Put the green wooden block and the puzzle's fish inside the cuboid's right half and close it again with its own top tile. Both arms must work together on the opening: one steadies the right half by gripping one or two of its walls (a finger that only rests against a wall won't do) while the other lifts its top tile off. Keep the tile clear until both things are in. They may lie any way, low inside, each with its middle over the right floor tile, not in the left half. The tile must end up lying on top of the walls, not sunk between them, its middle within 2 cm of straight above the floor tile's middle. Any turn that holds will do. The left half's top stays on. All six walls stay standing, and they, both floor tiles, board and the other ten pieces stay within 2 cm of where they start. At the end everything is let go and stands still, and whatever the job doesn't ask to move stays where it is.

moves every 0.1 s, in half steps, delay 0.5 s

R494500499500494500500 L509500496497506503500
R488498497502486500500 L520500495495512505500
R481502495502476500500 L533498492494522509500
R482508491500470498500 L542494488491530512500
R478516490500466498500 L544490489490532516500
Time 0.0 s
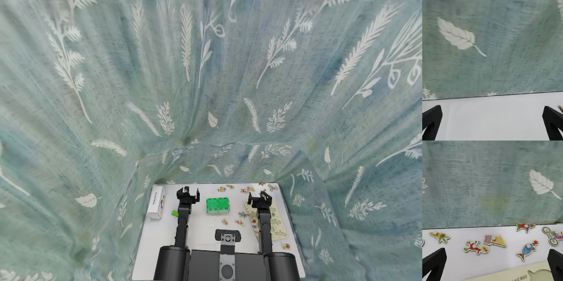C549 R579777377504536593600500496100e584787260 L466775385509536593600499491099e445787270

R473520491500464498500 L549482494492532515500
R471522491499464498500 L550478496495532513500
R473520491499466498500 L549482494492534515500
R472516495500466498500 L547486494492534515500
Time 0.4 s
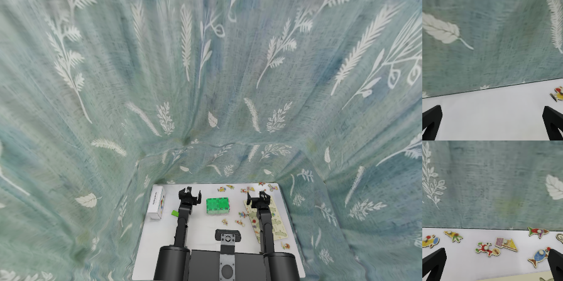C549 R573775377488533594599503512100e589785259 L472779382519545587597503478099e442786271

R472514497500464498500 L544484497494532515500
R473510501500464498500 L547492494490532514500
R477512502500464498500 L547494494490532514500
R473514499500464500500 L544498497490532516500
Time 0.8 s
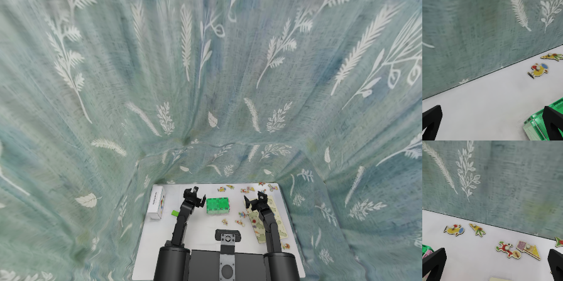C549 R566777374463531588593504538100e599782260 L483779379534556576589508455099e436784278

R475516500500466498500 L542502496487532517500
R475514500500466498500 L542500498487530517500
R475514500500464500500 L544500497488530515500
R477514500502466500500 L544502497488532515500e484462578
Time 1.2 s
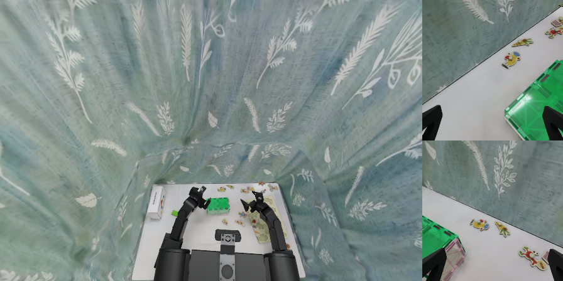C549 R558778373440528575579504562100e608778264 L493777375545564562574512434099e432781287

R479516503500466498500 L544504497488532515500e481454584
R475516500500466498500 L535506499489530520500
R477512502500466500500 L538504497487530517500
R477516500500466498500 L545504493488532515500e501446583
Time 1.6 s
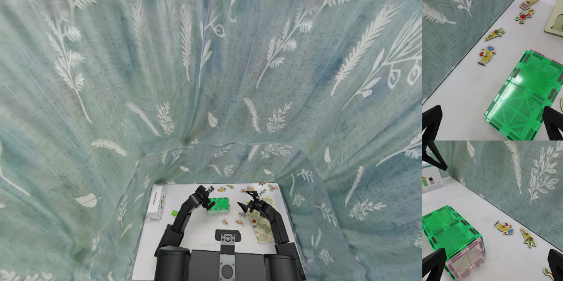C549 R550780371421525556559504581100e614774274 L503778372550575544556512418099e431777300

R477518502500466498500 L550502496488530515500e504438590
R472516503500466500500 L540504498491532518500
R466514506500466500500 L531512502489526518500
R469508507500480502500 L522510502491514510500e507454551
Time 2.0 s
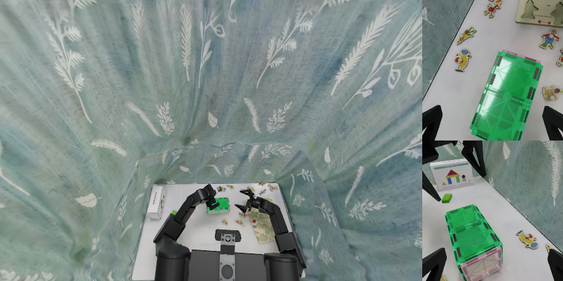C549 R543780369408522534535503594100e616770285 L511779369549584525534508406099e430769314

R474506506500484502500e496476547 L522512504497506503500e496458540
R478514496500480500500e504468549 L502520507502506507500
R484514498500478494500 L490534508499502506500
R500506506501490496500 L492524508e483468518
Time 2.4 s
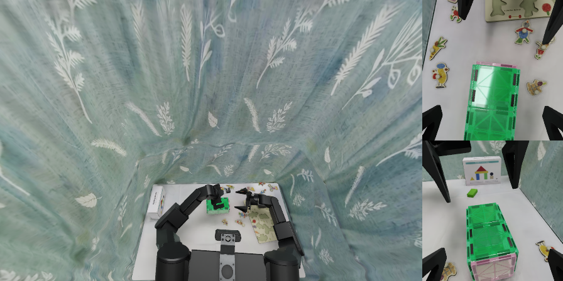C549 R539783368403522509510501600100e615766298 L519780367543590507512502401099e432761327

R497512505 L493514504e479460524
R494520499e513476520 L483502510502500507500
R490518498498496500500e516470525 L491492512
R506524493500492492500 L497496505e489468520
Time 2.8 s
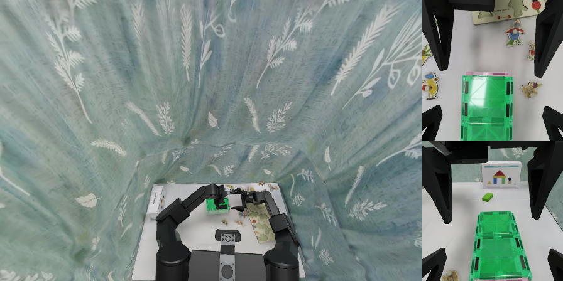C549 R533783367402519496496500600100e612763306 L524782366544590503507501400099e432755333

R517520506501498494500 L497496505e488460524
R512520503 L489496510503502505500
R508514502e511480513 L499496504
R505506503e512480511 L505500497
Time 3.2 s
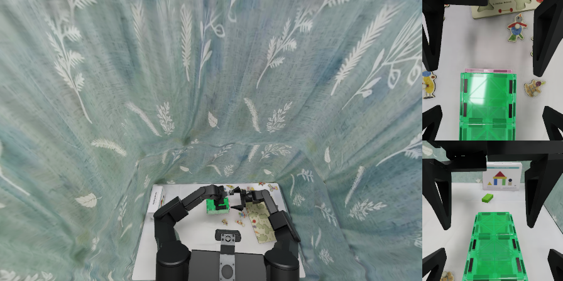C549 R530786367402517493493501600100e612760310 L523785366543590503507500400099e430751336

R512504501
R514502503
R512504503
R512502503
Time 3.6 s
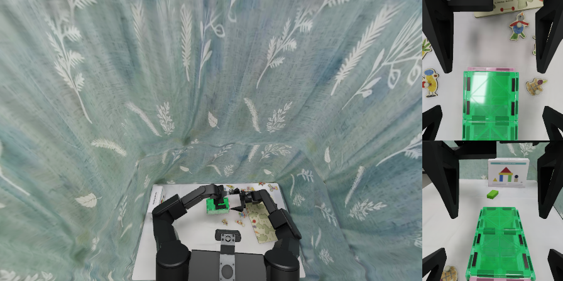C549 R531788367402518493493500600100e613758312 L522784367542591503507500400099e429748338

R509500504
R505502503
hold
hold
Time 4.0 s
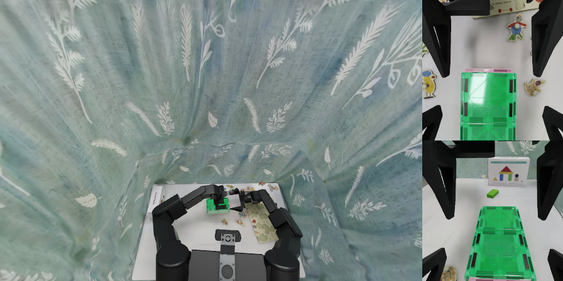C549 R531788367402518492492500600100e614756313 L523784366542591502506500400099e429748338

hold
hold
hold
R504522501 L501516502
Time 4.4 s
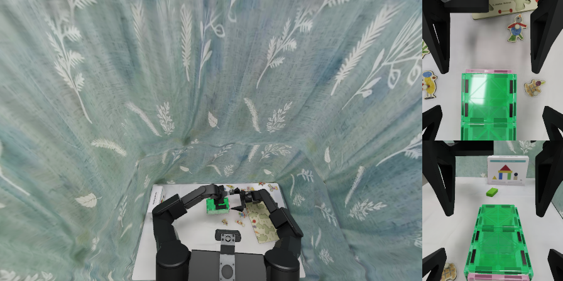C549 R532788368402519493493500600100e614756314 L523784366542591503506500400099e429747338

R506544501 L501532504
R504558501496502499500 L498550508
R500554502 L501554502e506504500
R498540501 L503546497e508504502
R485530502 L500536494
R479526501501500502500 L502524500
R476524498 L503522497
R477520494e482502514 L503522495
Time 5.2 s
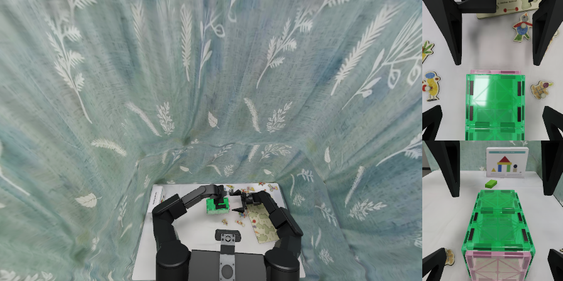C549 R536799368402521494494500600100e614755315 L523789368544590503507501400099e429747338

R477518494e484500514 L504520493
R472506497 L502526490
R467498502 L502528490
R459496500 L503532488
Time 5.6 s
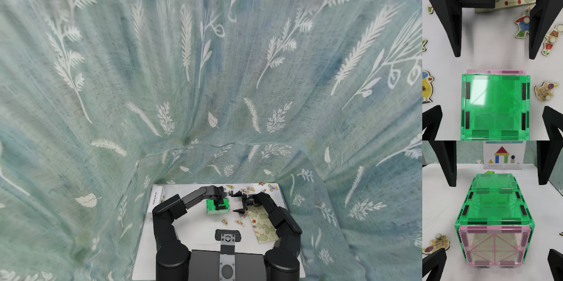C549 R537804369402521496495499600100e613755316 L523793369543590504507501400099e430747338

R459496498 L503532486
R468494498 L502530484
R474494497 L504524485
R476494498 L504520485
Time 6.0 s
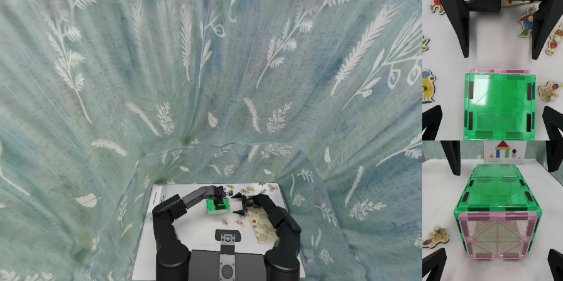C549 R537808368403523495495500600100e612755317 L523794370543590505507502400099e430747338

R476494498 L504520485
R476494498 L504518485
R480496497 L504518485
R490496499 L505514489
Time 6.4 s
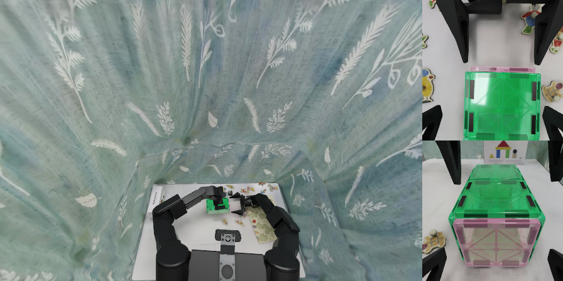C549 R535808368403523495495500600100e610755318 L522796370542590505508502400099e430747338

L508506494
L507502498
L505500497
hold
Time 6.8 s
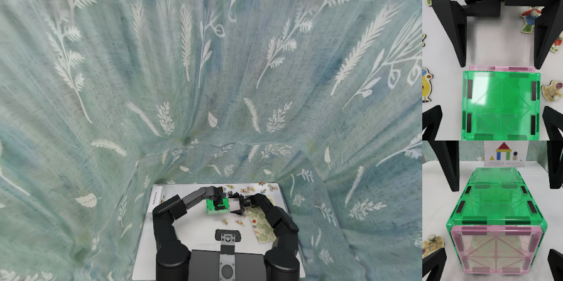C549 R532807368402521494494500600100e609756318 L522797369542591504508500400099e430748338

hold
hold
hold
R486500498
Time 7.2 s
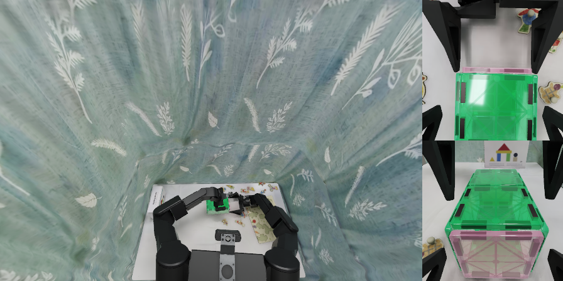C549 R532807368402521494494500600100e609756318 L523798369542591503507500400099e430749337

R478500498
R474498497
R485500496
R491500496 L500500500500502500467
R490500498 L500500500500502500467
R485500496 L500500502500500500481
R481498495 L500500502502500500491
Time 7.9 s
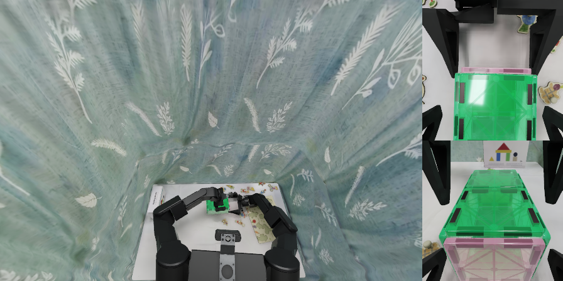C549 R529807369402521494494500600100e608756319 L523798368542591503507500400099e430749337

R481498495 L500500502502500500491
R488498497 L500500500500500500491
R493496496
R497496497
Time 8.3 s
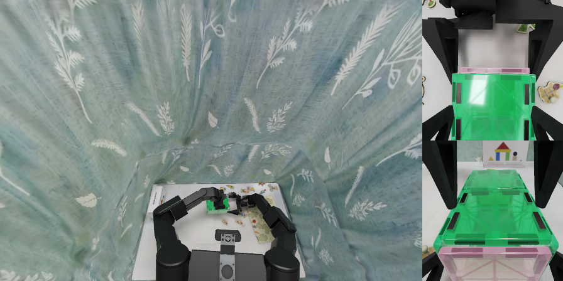C549 R527808368403522495495500600100e606757318 L523798368542591503507500400076e430749337

R499496498500500502481
R497498495500500500481
R499498498500500500491
R499498496501498502495
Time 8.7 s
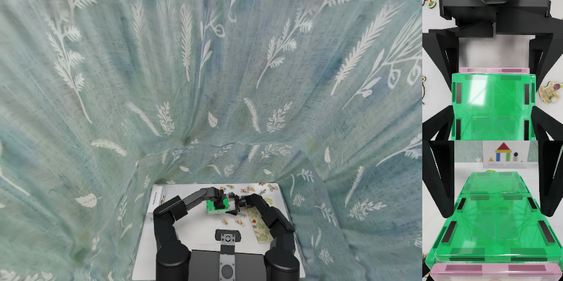C549 R525808368402521495495501600100e605758318 L523798368542591503506500400076e431749337

R499500498500498500495
R499498498500498500495
R498496500500500500505
hold
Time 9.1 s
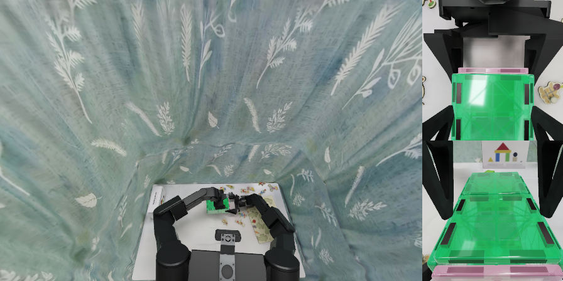C549 R525808368402521495495501600086e605758318 L523798368542591503506500400076e431749337

hold
hold
hold
hold
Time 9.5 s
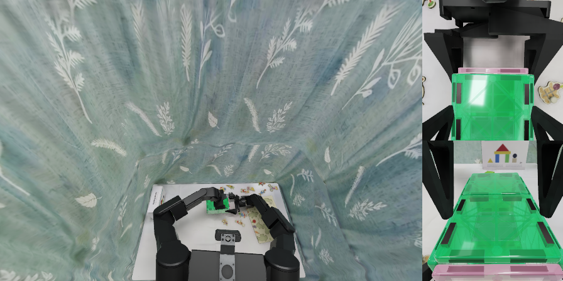C549 R525808368402521495495501600086e605759318 L523798368542591503506500400076e431749337

R500500500 L500486500
L500472500
L497454497
R503500505 L496440493
R503504503 L491446471507498496490
R503504503 L474462456507492498490
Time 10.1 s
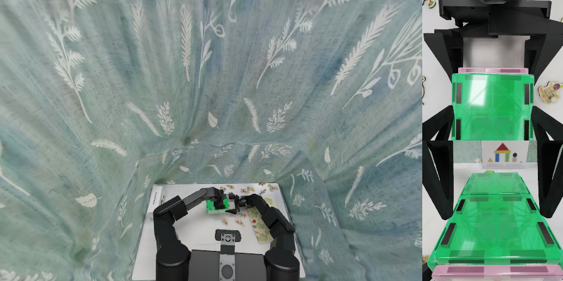C549 R525808368402521495495501600086e605759318 L523798368542591503507500400076e431749337

R503504503 L464480439504492499490
R504504501 L468500424500492498490
L470500422501492496490e453510457
L468496426503492497490e453504459
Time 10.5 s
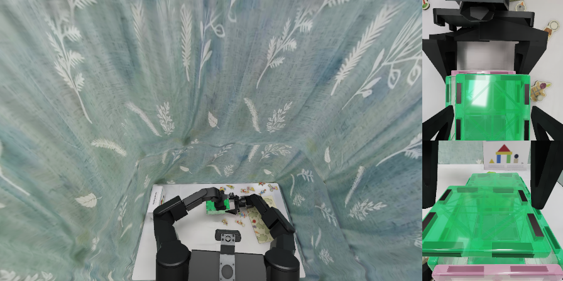C549 R524808368402520495495501600086e605759318 L523792365542591502509498400076e429750336

L474494448
L483516446500498498490
L481534452502490500490
L471550435496490501490
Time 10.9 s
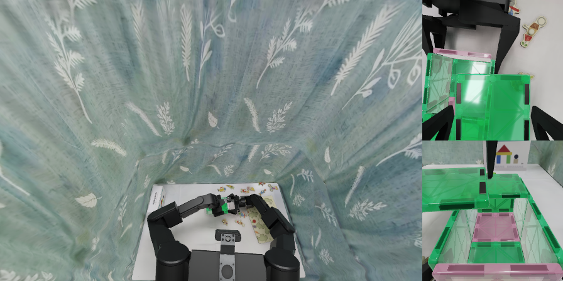C549 R524807368402520495495501600086e605759318 L517792353542591507520498402076e422752329

L479532451
L483534469500496500490
L487546480504490499490
L481568462496490501490
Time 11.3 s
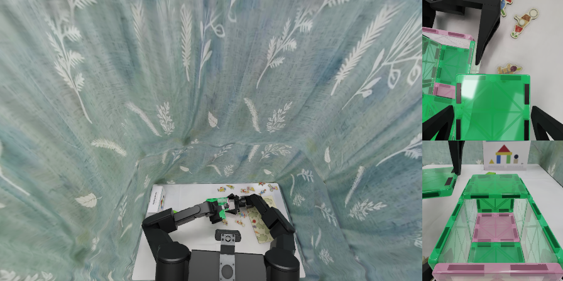C549 R524807368402520495495501600086e605759318 L513795345541590512526501403076e417755323

R500500500500500500515 L478572465495492505490
R500498500500500500515 L476564488499492506490
R500500500500500498510 L483552496499496504490
L485548494
